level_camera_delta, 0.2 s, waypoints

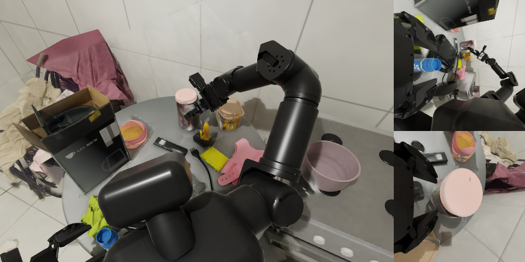R -25 711 774, -39 82 43, 75 1 66, 82. L -279 645 194, 67 32 67, 71 0 -71, 82. Camera 808, -1 73 68, 100 1 0

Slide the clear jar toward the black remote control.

R496503510503483498500 L500500500500500500500
